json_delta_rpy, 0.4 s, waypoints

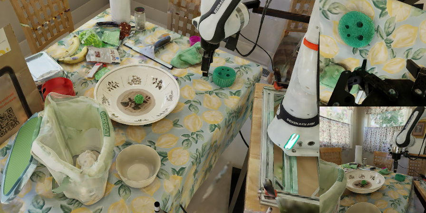R 312 -236 101, -4 0 -100, 9 100 0, 87. Camera 278 833 977, 14 -68 -72, -98 -22 1

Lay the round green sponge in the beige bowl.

{"arm": {"position": {"x": -107.7, "y": -62.6, "z": -30.9}, "rotation": {"roll": 0.2, "pitch": -0.1, "yaw": 4.3}}}
